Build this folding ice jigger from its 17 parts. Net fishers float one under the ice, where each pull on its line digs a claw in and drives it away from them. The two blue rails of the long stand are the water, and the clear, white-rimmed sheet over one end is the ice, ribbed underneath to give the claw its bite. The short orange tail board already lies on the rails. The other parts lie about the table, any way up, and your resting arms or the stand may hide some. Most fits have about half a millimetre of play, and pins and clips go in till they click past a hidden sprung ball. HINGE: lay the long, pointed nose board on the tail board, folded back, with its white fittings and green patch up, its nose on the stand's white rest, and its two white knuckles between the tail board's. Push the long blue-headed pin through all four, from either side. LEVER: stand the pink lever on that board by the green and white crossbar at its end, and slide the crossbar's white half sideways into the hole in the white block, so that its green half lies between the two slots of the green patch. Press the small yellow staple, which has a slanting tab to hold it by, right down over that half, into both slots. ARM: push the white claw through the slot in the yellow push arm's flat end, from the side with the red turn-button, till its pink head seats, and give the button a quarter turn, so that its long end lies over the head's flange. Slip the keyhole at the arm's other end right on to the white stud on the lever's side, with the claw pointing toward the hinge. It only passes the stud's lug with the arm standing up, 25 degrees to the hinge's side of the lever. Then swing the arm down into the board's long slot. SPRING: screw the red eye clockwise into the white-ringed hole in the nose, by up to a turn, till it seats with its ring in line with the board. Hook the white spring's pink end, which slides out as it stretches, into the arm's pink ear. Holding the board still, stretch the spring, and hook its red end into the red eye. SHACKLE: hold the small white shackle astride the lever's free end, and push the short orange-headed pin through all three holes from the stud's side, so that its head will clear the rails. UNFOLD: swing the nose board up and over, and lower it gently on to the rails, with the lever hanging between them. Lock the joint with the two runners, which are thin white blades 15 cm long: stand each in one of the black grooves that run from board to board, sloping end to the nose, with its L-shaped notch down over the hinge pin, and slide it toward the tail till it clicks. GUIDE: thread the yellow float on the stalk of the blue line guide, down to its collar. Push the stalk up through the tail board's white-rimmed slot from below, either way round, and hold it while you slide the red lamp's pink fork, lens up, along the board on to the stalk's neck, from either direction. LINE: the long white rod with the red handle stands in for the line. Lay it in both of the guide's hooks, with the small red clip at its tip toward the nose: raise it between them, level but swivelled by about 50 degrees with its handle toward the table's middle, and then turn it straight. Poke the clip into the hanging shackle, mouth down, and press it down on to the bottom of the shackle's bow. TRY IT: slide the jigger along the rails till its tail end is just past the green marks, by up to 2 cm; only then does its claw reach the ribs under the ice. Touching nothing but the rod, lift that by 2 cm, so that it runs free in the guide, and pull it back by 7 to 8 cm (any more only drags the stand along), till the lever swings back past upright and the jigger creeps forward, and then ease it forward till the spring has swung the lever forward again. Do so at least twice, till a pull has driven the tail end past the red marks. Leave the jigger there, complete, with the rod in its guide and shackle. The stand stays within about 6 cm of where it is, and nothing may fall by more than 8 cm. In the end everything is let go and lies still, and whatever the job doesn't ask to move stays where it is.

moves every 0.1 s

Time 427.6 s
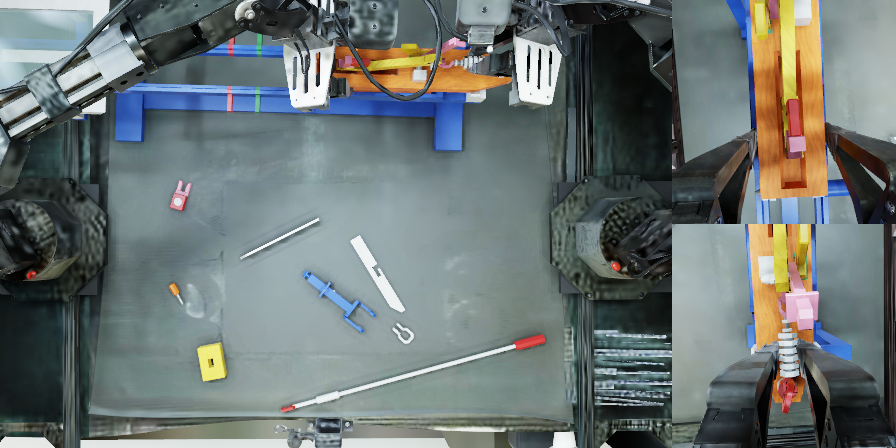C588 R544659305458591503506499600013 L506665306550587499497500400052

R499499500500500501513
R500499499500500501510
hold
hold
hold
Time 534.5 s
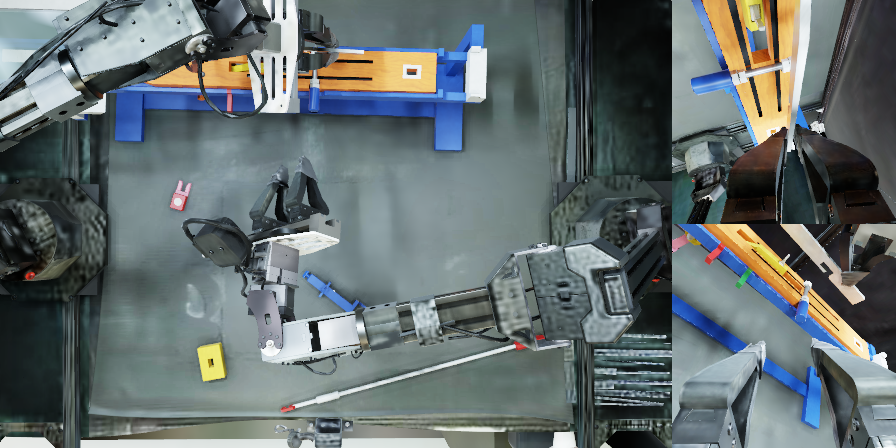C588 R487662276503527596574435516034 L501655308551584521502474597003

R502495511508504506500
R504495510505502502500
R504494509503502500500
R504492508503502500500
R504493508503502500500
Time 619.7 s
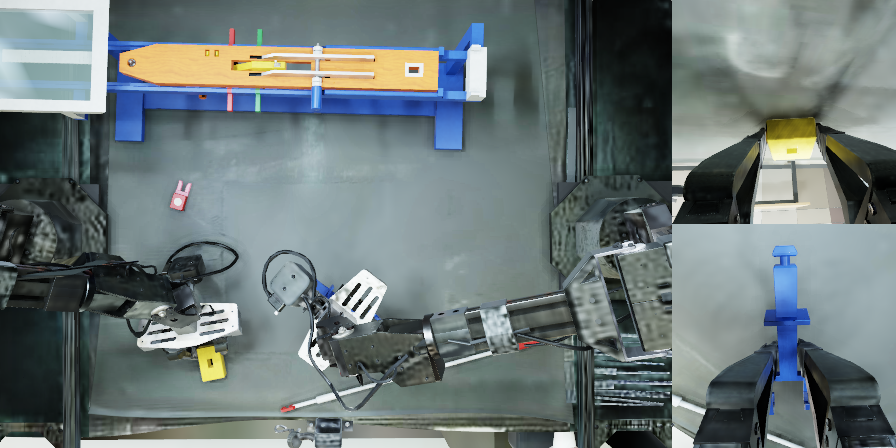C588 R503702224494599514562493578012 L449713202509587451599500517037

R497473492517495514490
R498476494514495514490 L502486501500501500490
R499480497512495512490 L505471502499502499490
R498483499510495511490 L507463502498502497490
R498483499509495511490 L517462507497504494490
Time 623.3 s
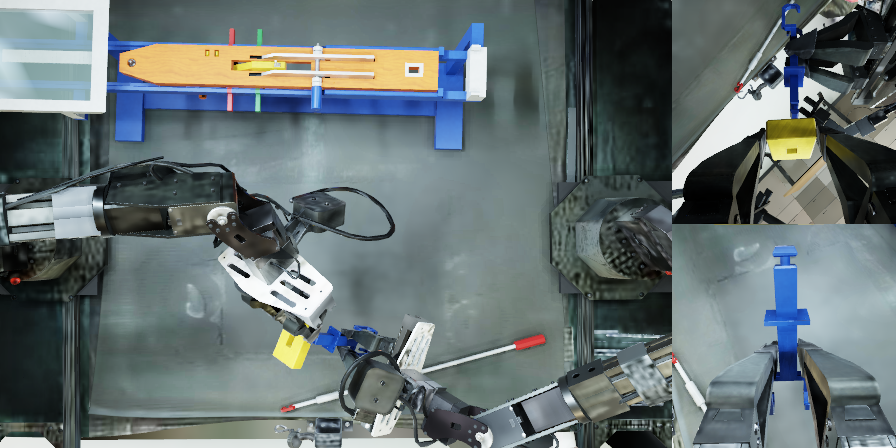C588 R502676216429562533539495592012 L491658221529572437573440466037

L506493505
L504495504
L503497503
L502498501
hold
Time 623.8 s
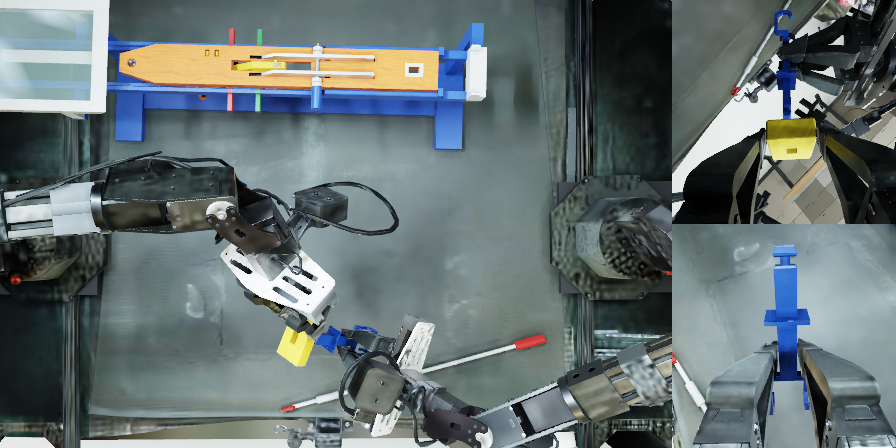C588 R502676216429562533539495592012 L492656223531571437571439466037

hold
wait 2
L501502499
L502506498499500500490
L503507499
L502509498498500499490
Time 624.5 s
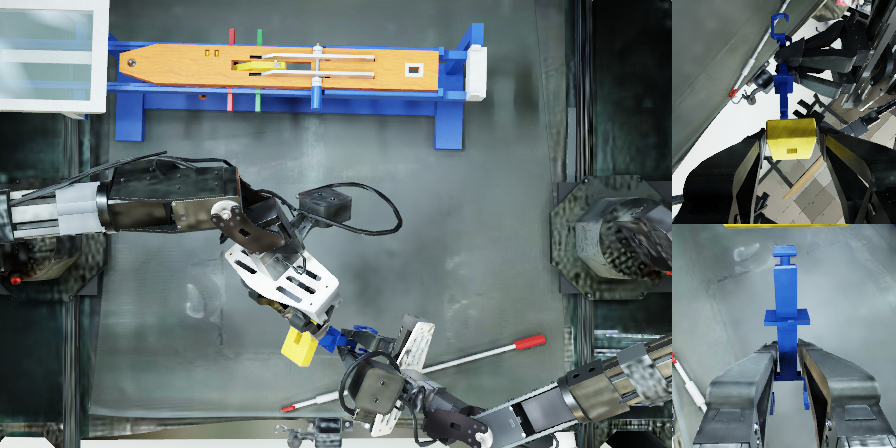C588 R502676216429562533539495592012 L493657222532570436570437467037

L501508498
L499508499
L497507500
L497506500
L498505500
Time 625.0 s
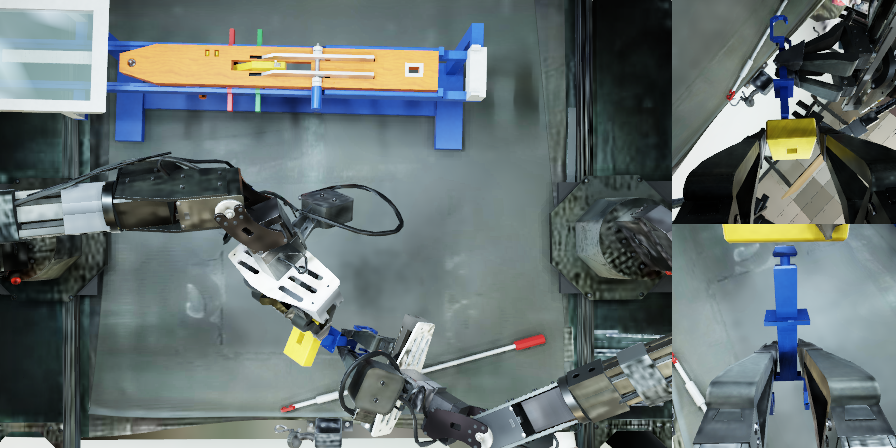C588 R502676216429562533539495592012 L494658222533569436570436468037

L498503500
L498502500
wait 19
L501501500500499500490
L501502499
L503503499
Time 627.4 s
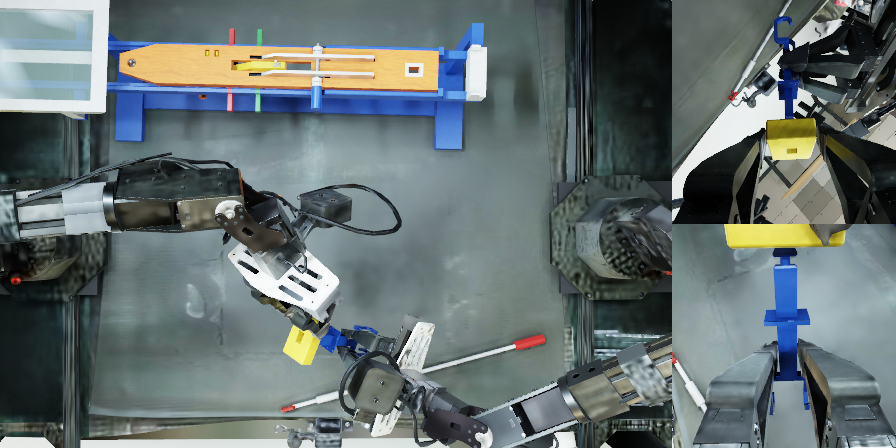C588 R502676216429562533539495592012 L494659222533569436571437468037

L504505498
L504505498
L504506496
L506507496
L505506497
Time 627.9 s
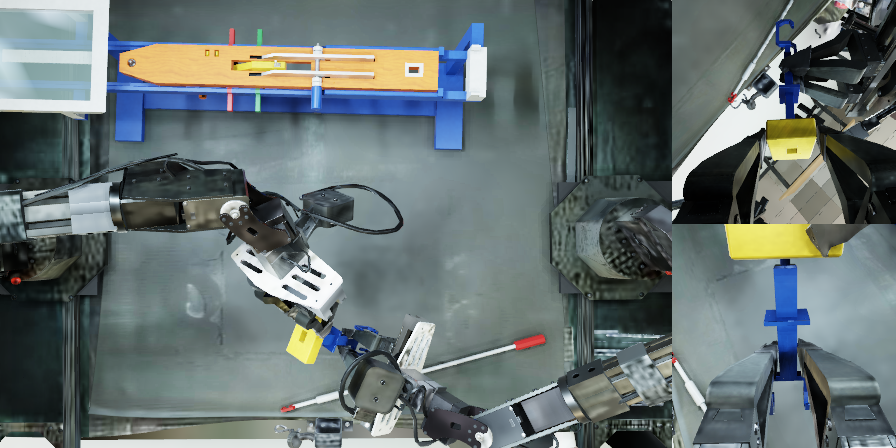C588 R502676216429562533539495592012 L495661222533569436571437469037

L507507497501499499490
L506507497
L505506498
L506506497
L506508497
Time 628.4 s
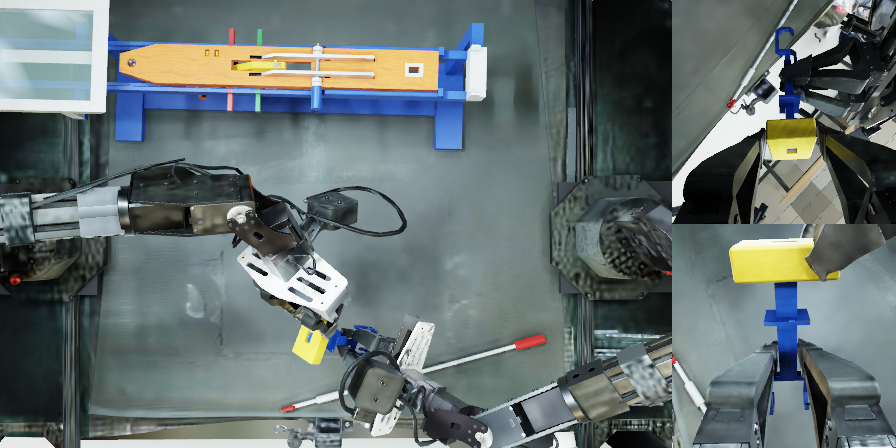C588 R502676217429562533539495592012 L496663222534570437571437469037

L506507497
L506507497
L507508497
L506507497
R500499502 L508508498
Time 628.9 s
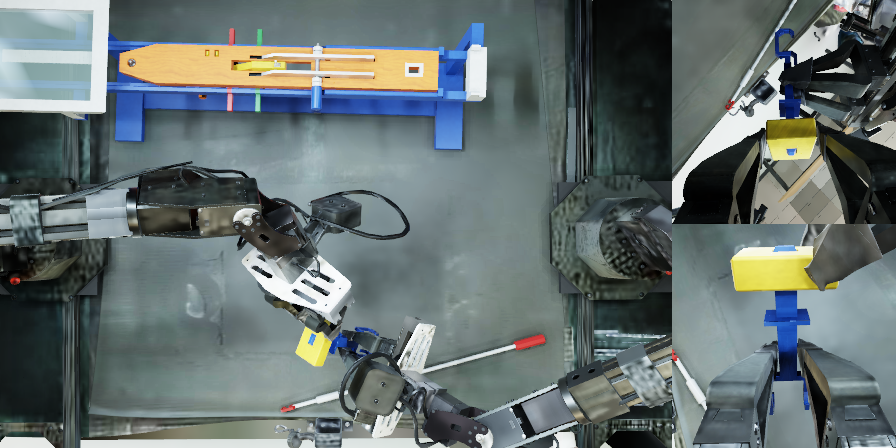C588 R502677216429563533539495592012 L497664221534569436571437469037

R499498503 L509509497
R500498502 L508509499
R500499502 L507508498
L508510498
L507508498
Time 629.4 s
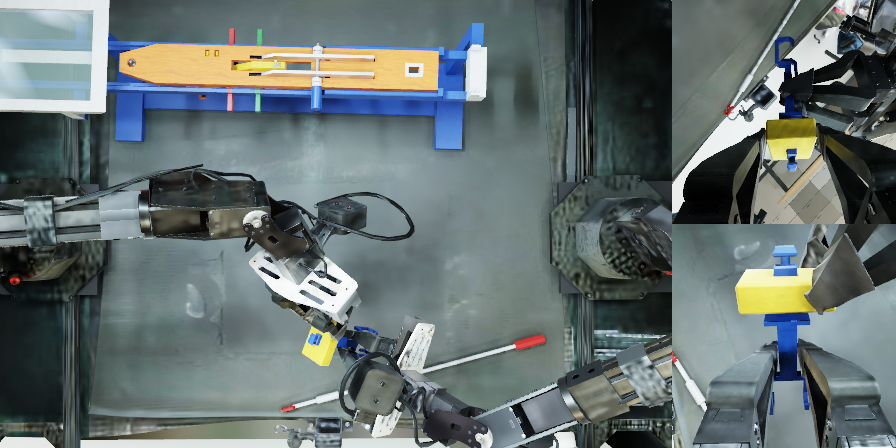C588 R502677216429562533539495592012 L499666220534569436571437470037

L506506499
L505504499
L504504499
L504504499
L504504499
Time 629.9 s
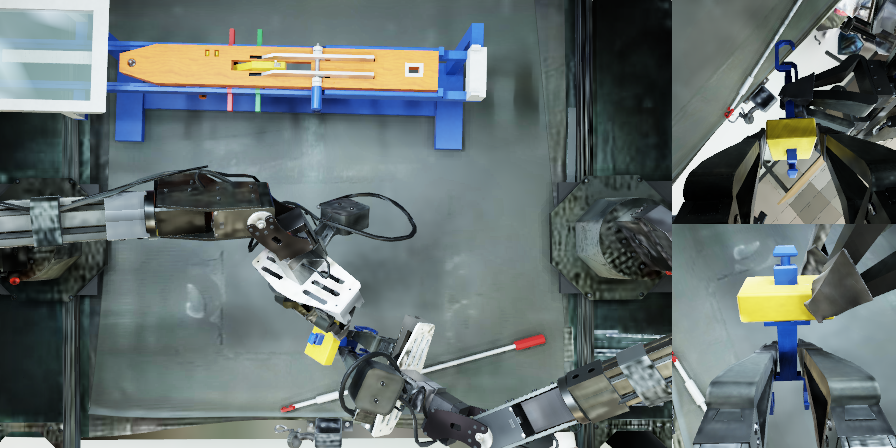C588 R502677216429562533539495592012 L500667220534569436571437469037

L502503500
hold
hold
hold
R500498499
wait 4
L500499500
L499498501
L499498501
L499498500
L499498500
hold
L499499500500500500514
L499499500500500500511
L499500500500500500508
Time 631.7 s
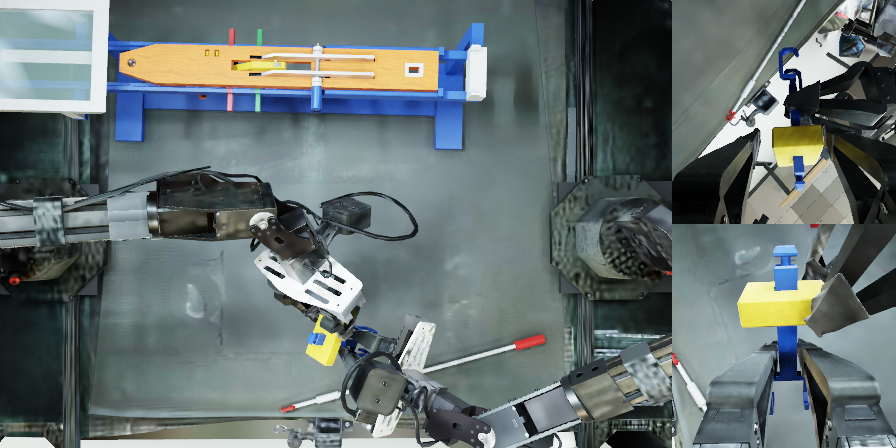C588 R502675217428561533539496592012 L500668220534570437571437469047

R501505499 L498498499
R501506499 L499498499
R501506499 L498498499
R501506499 L499498500
R501505498 L499499499
R500505500
R500504500 L499498500
R500503500
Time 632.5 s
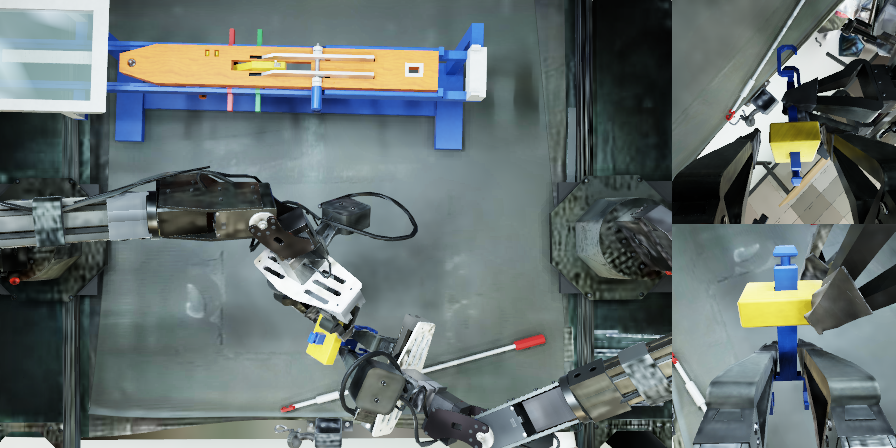C588 R502676216429562533539495592012 L500668220534569437571437469047

hold
hold
hold
L495487513
L488475524
L491478523
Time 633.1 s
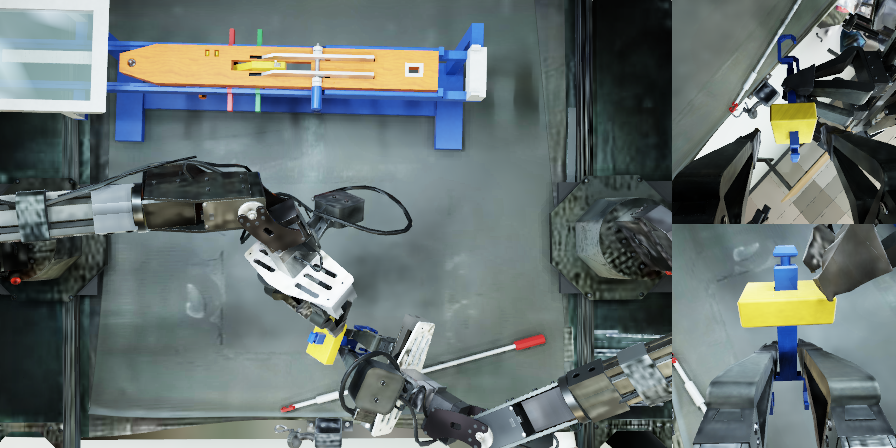C588 R502676216429562533539495592012 L497664224533569436571437468047

L499488517
L502495505
L503496502
L503496501
L503496501
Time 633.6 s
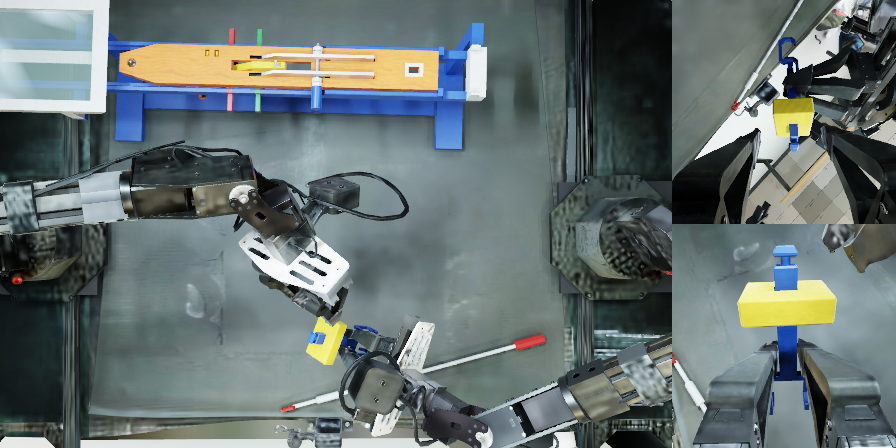C588 R502676216429562533539495592012 L497662226534569436571437468047

L503498501
L502499501
hold
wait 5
L490508506504498506495
L480514511508497512495
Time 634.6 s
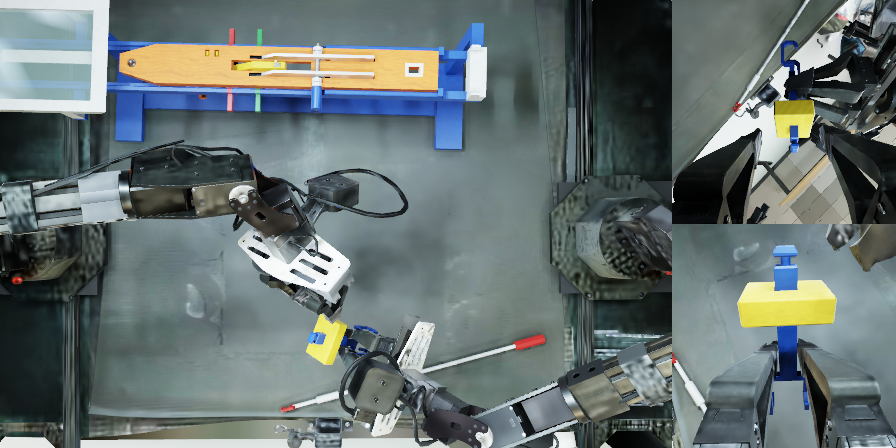C588 R502676216429562533539495592012 L496663228532572439574440469044

L471517514512497515500
L467519514513498516500
L466520514515498515500
L464522513516497515500
R505501512502508499490 L463522513516497514500
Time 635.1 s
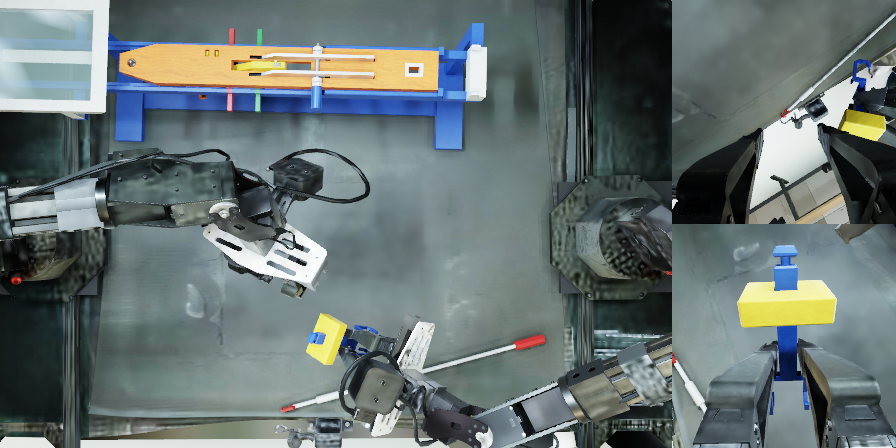C588 R502676217429562534540495592012 L483670235518589457587465465042

R509502523504516499490 L463522514517497513500
R512504532505521500490 L463522515518497511500
R512503534505522501490 L462523516519497511500
R511502534506522502490 L462524517519497509500
R511502535507521502490 L462524517520497508500
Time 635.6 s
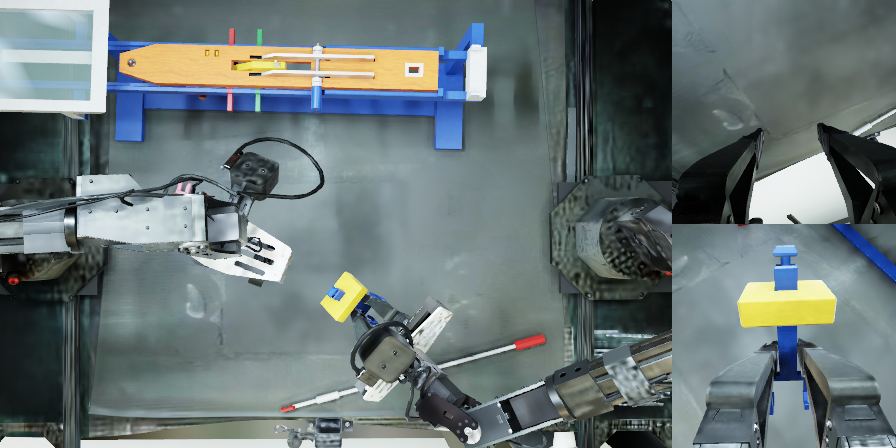C588 R508679231443558558566489575012 L469678242506598483594489466042

R507500523505514502490 L473517512514499505500
R507499522506513502490 L473517511514499504500
R508501525507515503490 L469521515516498503500
R506500521506513502490 L474518512513499503500
R507501524506513503490 L474518513514500502500
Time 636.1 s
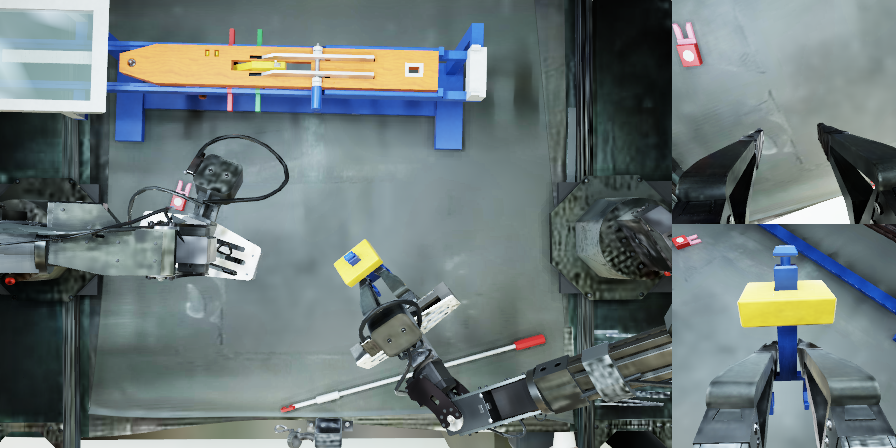C588 R512679241456551574580486558012 L458684247502600503595499469042

R509501526507515504490 L468521516517499501500
R507500522506513504490 L473518512514500501500
R509501524508513503490 L473519514514501500500
R511501528509514504490 L468522518516500498500
R509501523508512503490 L472519514514501499500
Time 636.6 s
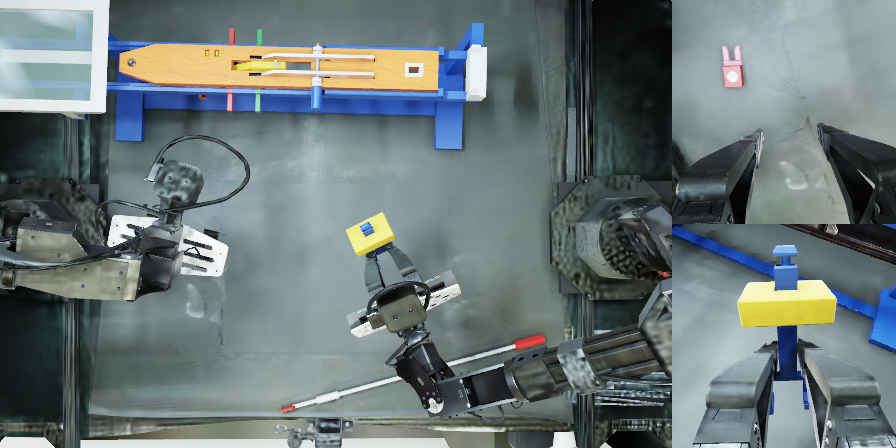C588 R515680251469541586591488539012 L447690253505597524596501473042

R510502526509512503490 L472519515515502498500
R512503528510513504490 L468522518516502496500
R511503524509511503490 L472519515514503497500
R512502525510511503490 L477524517512504498500
R513503527511512504490 L479531521511504498500
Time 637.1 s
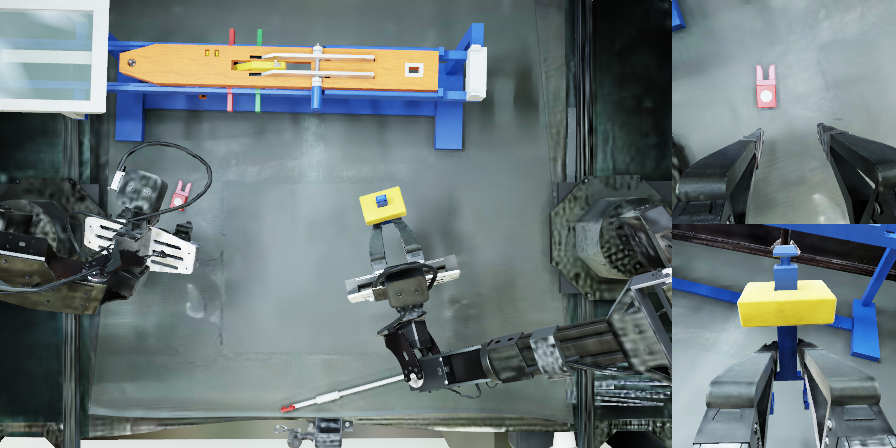C588 R519681262482528594597492521012 L438697258513590541596498473042

R512503525510511503490 L482529520509503498500
R514502527511511503490 L487519513507503500500
R514502526512510503490 L491511507504503503500
R513502524512509503490 L493507503503502503500
R509501516508506502490 L492506504503502504500
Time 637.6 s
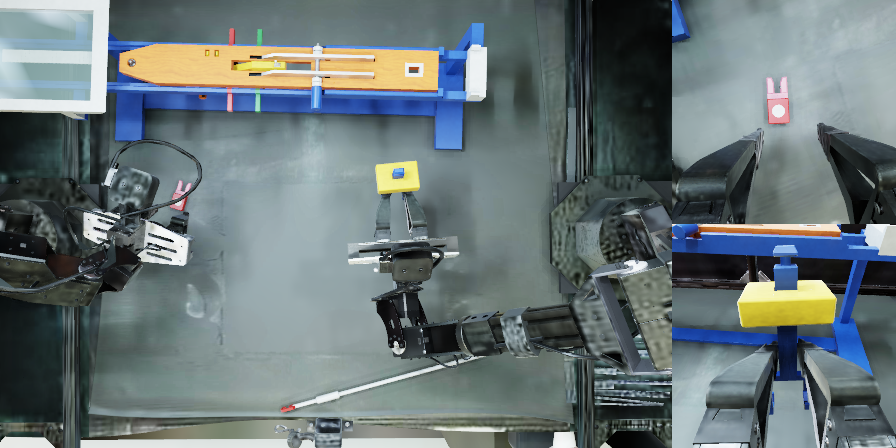C588 R523682272495513599600497505012 L436702261517588545596496472042

R508501513506504501490 L492506503502502504500
R508501512506504501490 L492506503502502504500
R509501513507505501490 L495504502502501503500
R508501512506504500490 L496503502
R507501511505504500490 L498502501
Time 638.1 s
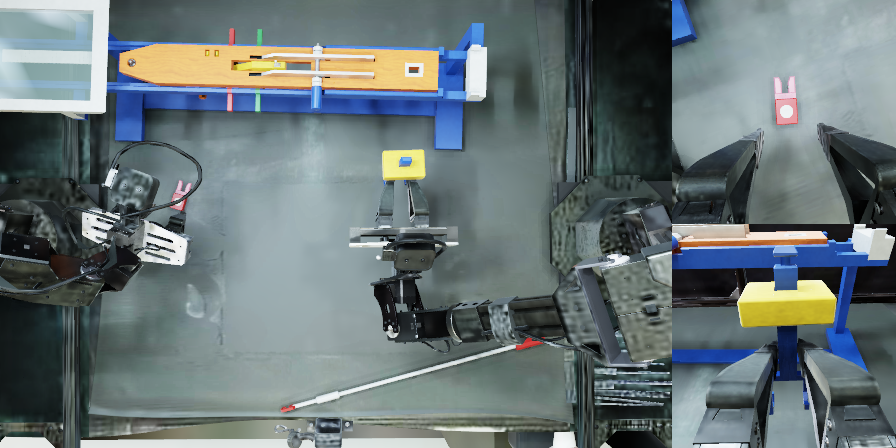C588 R524682277500506600600501500012 L434703262515588546596499470042

R507501509505503500490
R507501509505503500490
R508501509505504500490
R506500506504503499490
R505500503
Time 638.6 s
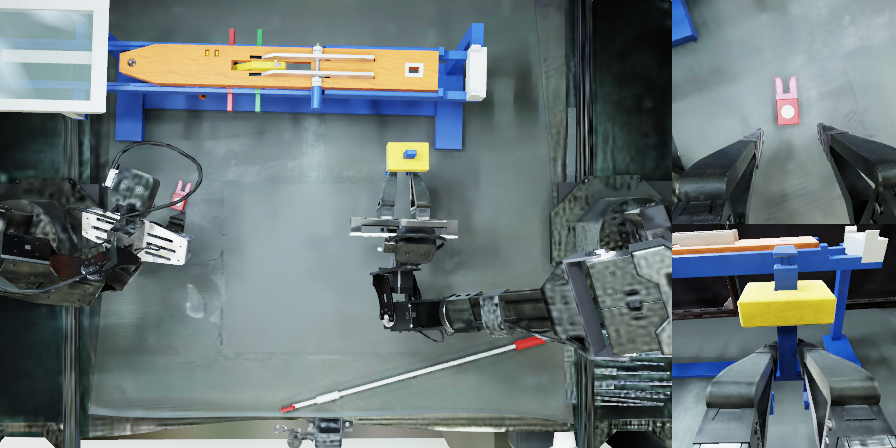C588 R526683280504501600600503496012 L434703262514587546595500470042

R503500501
R504500501
R503499501
R503499501
R503500501
R502501501
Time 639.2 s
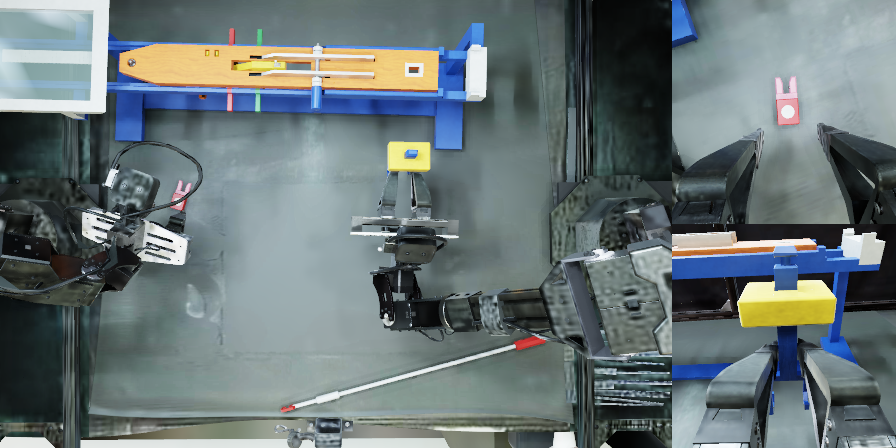C588 R526682280504500600600502496012 L434703262514587546595500470042

hold
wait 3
L501507504
L502513507
L501515509
L501513509
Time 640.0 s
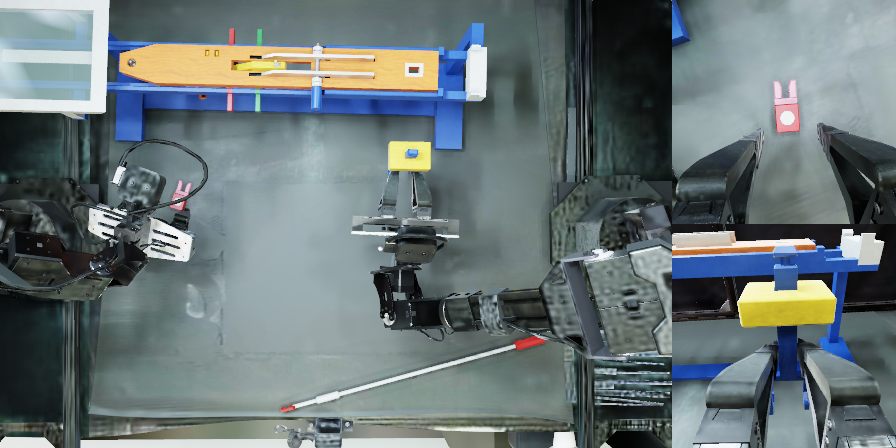C588 R526683281504500600600502496012 L435707264515588546595500469042

L502511508
L501509507
L501508506
L500506505
L500507506499498500500
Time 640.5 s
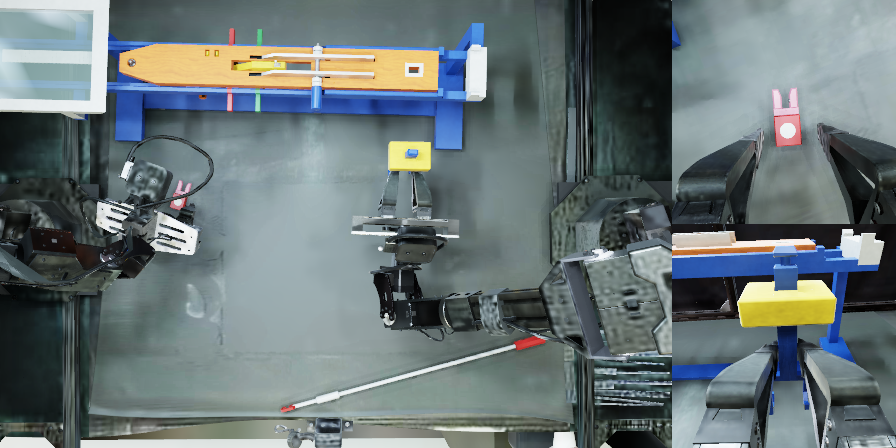C588 R526683281504500600600502496012 L436711266515588546595500469042

L500507506
L500505505
L500502502
L499500502
L499500502
L499500502
hold
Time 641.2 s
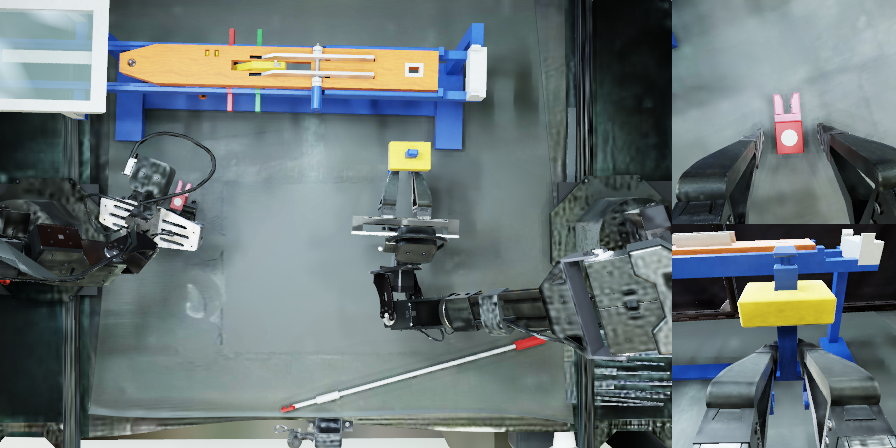C588 R526683281504500600600502496012 L436713267514588546595501470042

hold
hold
hold
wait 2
L500499500500500500460
L500499500500500500460
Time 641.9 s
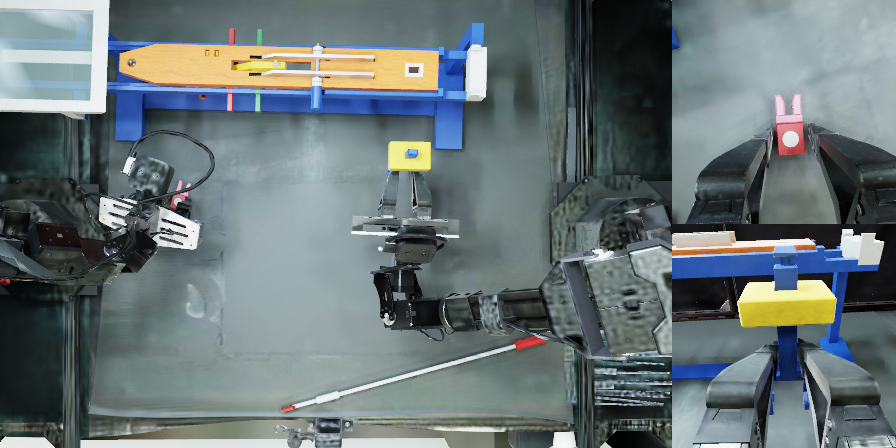C588 R526683281504500600600502496012 L436712267514588546596500471024

L500500500500500500473
L500500500500500500481
L500500500500500500481
L500500499500500500481
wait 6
R501505509 L503486499
R501512517 L504471499500501501490
R502516524 L510460498499501500490
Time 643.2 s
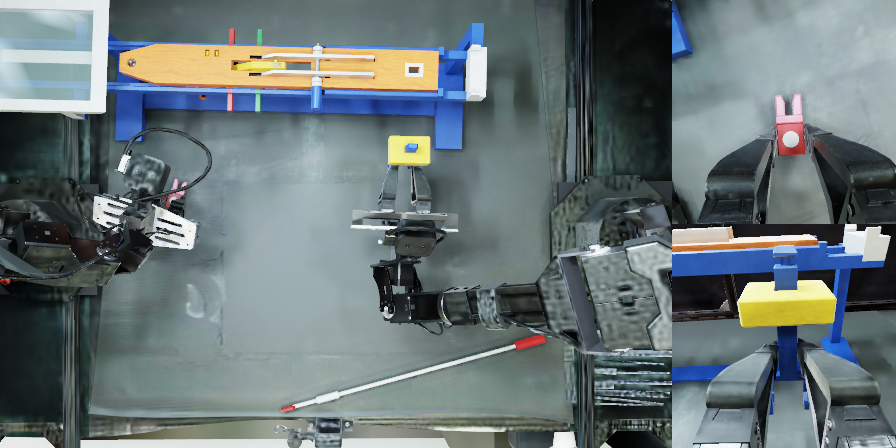C588 R526684284505500600600502495012 L435707267513588546596502470020

R502520522 L519461497498503501490
R502523518 L528464497497504502490
R501525514 L532466498497504503490
R500517509 L523477500498502501490
R501509504 L525478500497503501490
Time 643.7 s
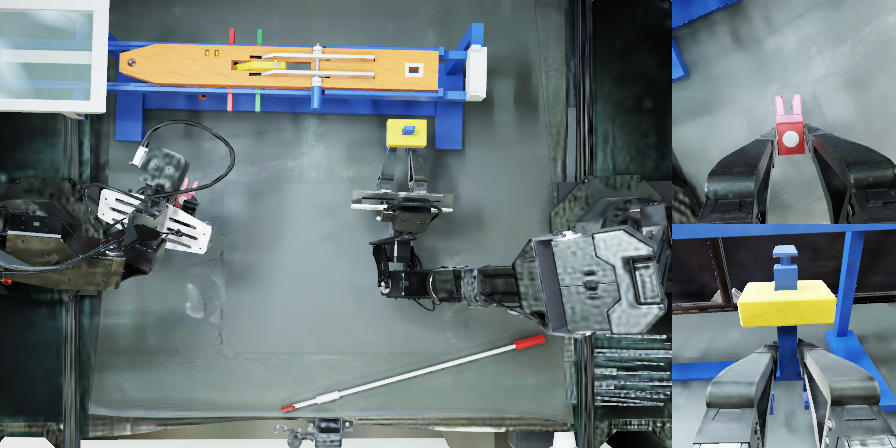C588 R527692290505500600600502495012 L443695266511590543594505465020

R500503501 L530475500497506502490
R500502500 L536471502496506502490
R500502500 L526479502497504501490
L528479503497504500490
L533476503497507501490
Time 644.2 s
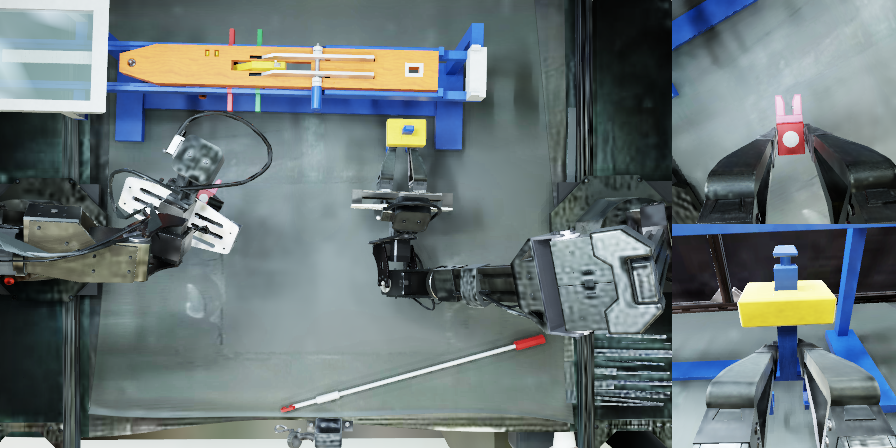C588 R527693291504500600600502496012 L453687266510592538590508457020

L538472505496508501490
L527479504497505500490
L528479505497505499490
L533476506496508499490
L539472508496509499490
